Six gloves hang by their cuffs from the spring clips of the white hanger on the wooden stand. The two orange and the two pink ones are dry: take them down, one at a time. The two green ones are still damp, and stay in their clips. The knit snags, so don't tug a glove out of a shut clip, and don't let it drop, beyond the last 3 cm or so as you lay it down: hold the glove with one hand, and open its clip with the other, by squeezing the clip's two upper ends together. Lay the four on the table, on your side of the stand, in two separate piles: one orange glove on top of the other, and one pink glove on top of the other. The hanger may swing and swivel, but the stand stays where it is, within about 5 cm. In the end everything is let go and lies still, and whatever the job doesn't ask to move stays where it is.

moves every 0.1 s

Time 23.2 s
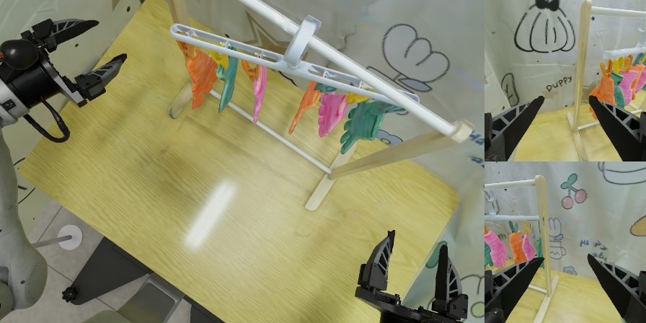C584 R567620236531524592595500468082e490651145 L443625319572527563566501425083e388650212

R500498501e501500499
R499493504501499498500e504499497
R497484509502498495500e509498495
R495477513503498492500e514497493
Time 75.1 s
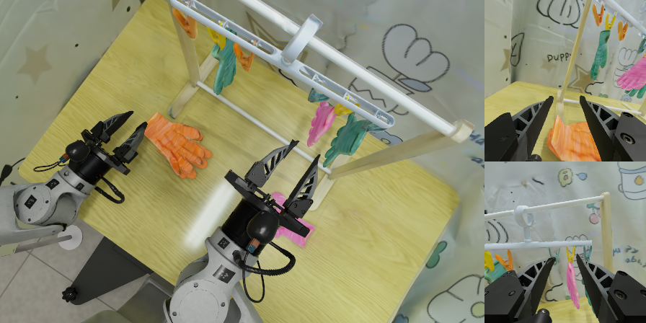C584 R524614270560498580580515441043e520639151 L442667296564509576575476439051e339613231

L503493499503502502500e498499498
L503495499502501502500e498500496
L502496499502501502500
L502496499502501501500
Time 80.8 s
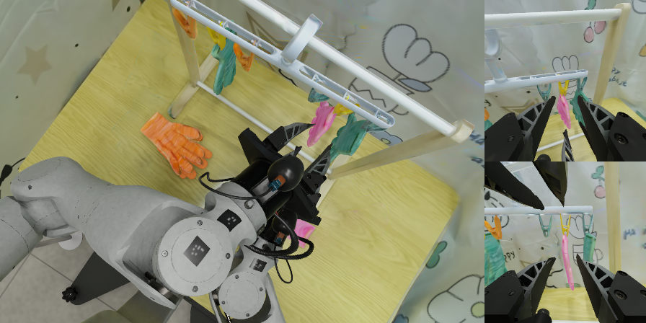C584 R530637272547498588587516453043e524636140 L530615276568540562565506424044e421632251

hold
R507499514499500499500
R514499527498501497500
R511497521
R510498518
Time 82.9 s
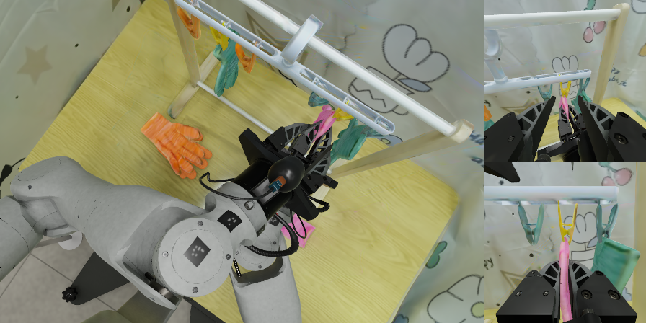C584 R539636288554498584584513447005e521639156 L530615276568540561565506424044e421631252

R493501494500504501496
R495500494500505500496
R492501495500504500496
R494501495500503500496
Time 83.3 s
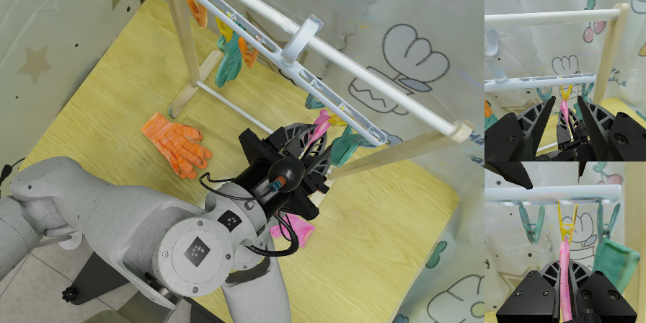C584 R538636286559498581580513442005e519640156 L530615276568540561565506424044e421631252

R496501497
R499501501
R502500503
R504501504
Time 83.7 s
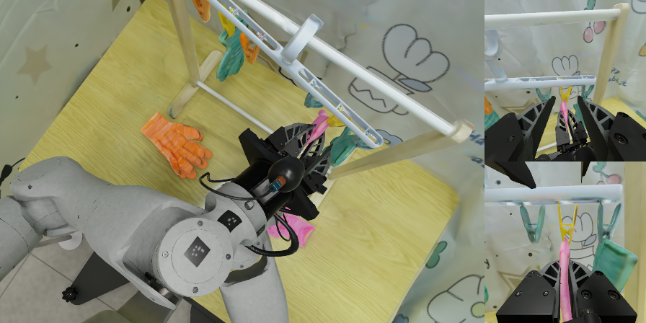C584 R537637286559498580580513441005e518640157 L530615276568540561565506424044e421631252

R503500503
hold
hold
hold
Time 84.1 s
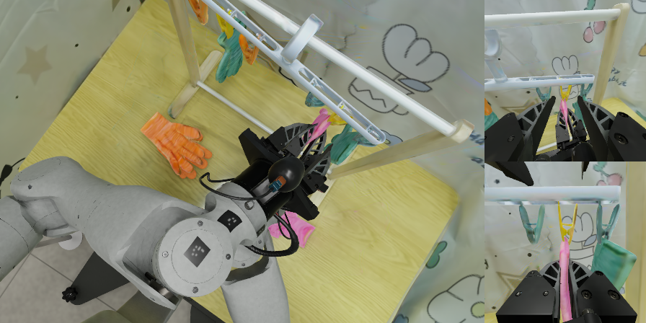C584 R538637287559498580580513441005e518640157 L530615276568540561565506424044e421631252

hold
L510504508
L518507515
L517506516
L514504511
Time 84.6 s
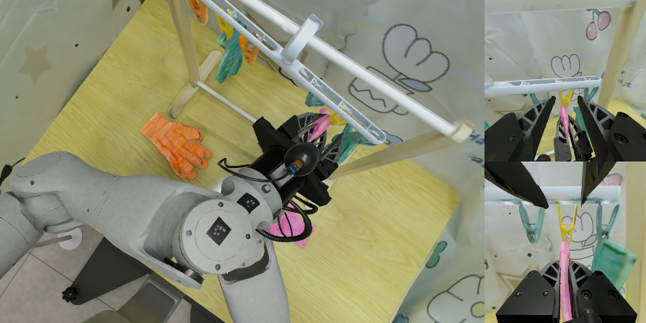C584 R538637287559498580580513441005e518640157 L535618281568541561565507424044e422629254

L513504509e504488511
L511504507e503487511
L507502508
L506503506
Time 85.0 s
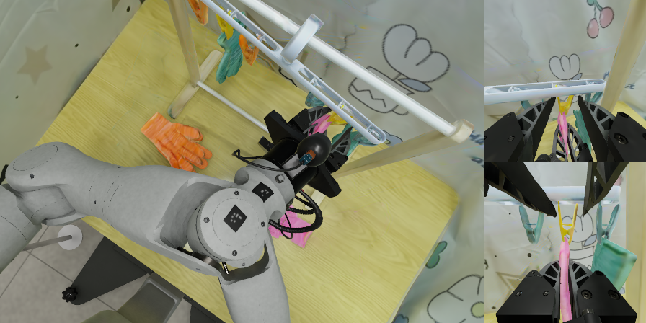C584 R538637287559498580580513441005e518640157 L539620284568541561565506424044e423625257

L503501504
L503501503
L504501503
L503500502e501493505
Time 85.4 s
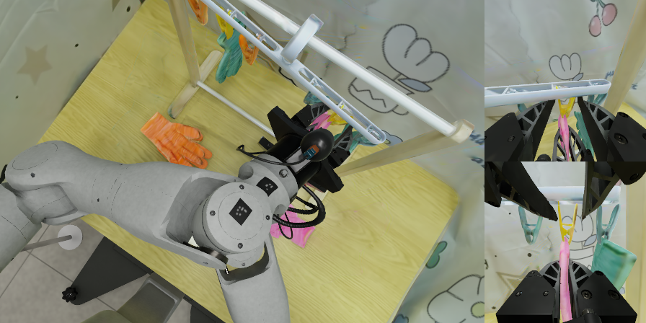C584 R538637287559498580580513441005e518640157 L541621285568541561565506424044e424624257

R499500500 L500499501499500500460e498493507
R498500501 L496498504500500500460
R498500501 L496498505500500500471
L498499501500501500486
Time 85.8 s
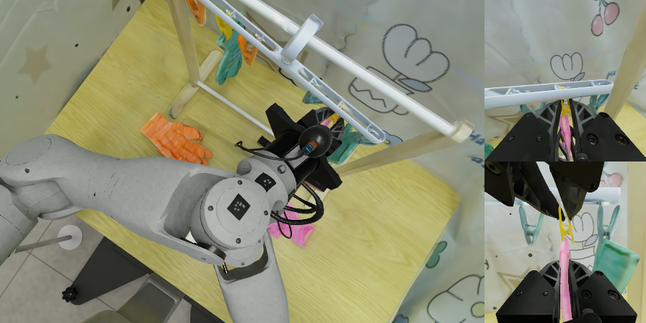C584 R537637287559498580580514441005e518640158 L540621286567541561565507424014e423623259

L499498500500500499487
L500498499500500499487
hold
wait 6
R497512499
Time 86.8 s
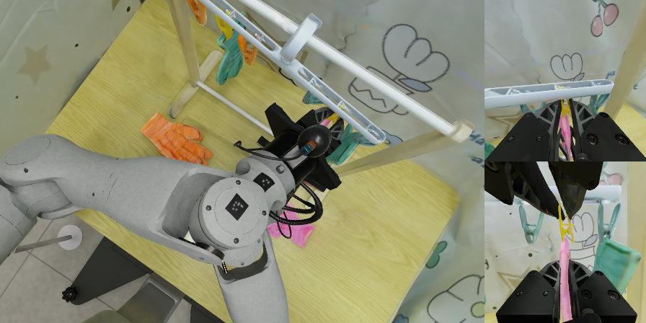C584 R537637287560498580580513441005e518641157 L539621286568541561565506424014e422623259

R494525498
R486520486 L502499499
R480507475 L504500497
R477498470 L505501497
